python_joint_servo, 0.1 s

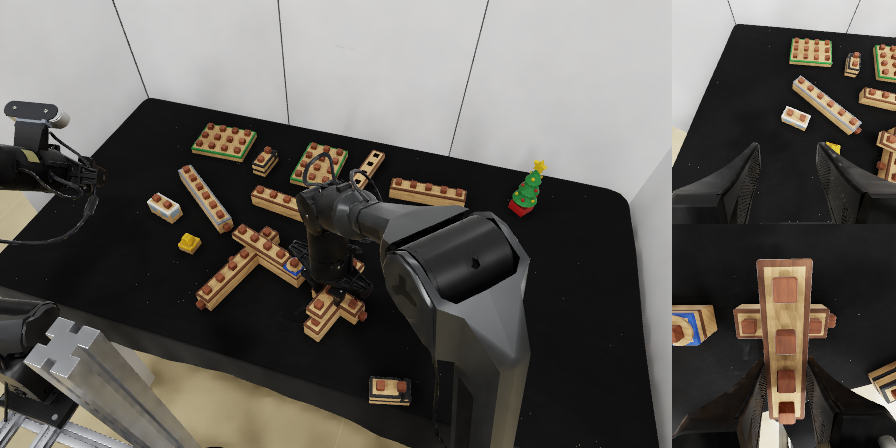R joints 49 110 -67 -2 53 65, 236 -58 82, 0 -1 -100, -28 -96 1, 31. L joints 12 45 -31 -4 36 5, 232 352 225, 66 12 -74, 18 -98 0, 48. Camera -133 -193 736, 60 20 -77, 32 -95 0
right.servo_j([0.853, 1.915, -1.174, -0.041, 0.929, 1.136])
right.gripper.move(0.031)
left.servo_j([0.211, 0.793, -0.540, -0.074, 0.621, 0.087])
left.gripper.move(0.048)

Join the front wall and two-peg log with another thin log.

right.servo_j([0.857, 1.930, -1.154, -0.027, 0.889, 1.133])
right.gripper.move(0.000)
